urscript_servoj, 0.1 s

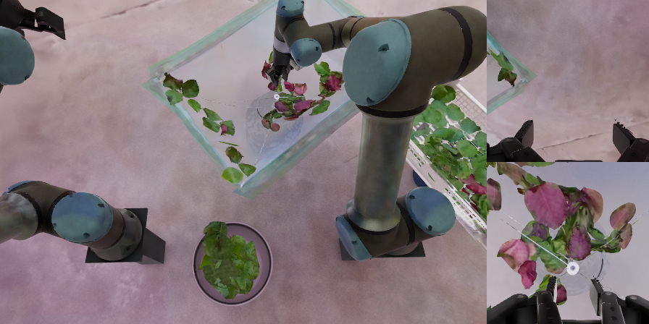R joints 106 -61 100 -130 -90 -21, 549 -114 423, 1 0 -100, -61 79 0, 40. L joints 73 -126 112 -104 -82 -16, 375 478 803, 46 2 -89, -3 100 0, 88. Camera -185 19 1299, 42 1 -91, -1 -100 -1
servoj([1.8514, -1.0725, 1.7487, -2.2643, -1.5787, -0.3690]) # right
rq_move(138) # right
servoj([1.2736, -2.1976, 1.9631, -1.8066, -1.4252, -0.2771]) # left
rq_move(0) # left

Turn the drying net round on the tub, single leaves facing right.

servoj([1.8571, -1.0206, 1.7584, -2.3242, -1.5786, -0.3635]) # right
rq_move(139) # right
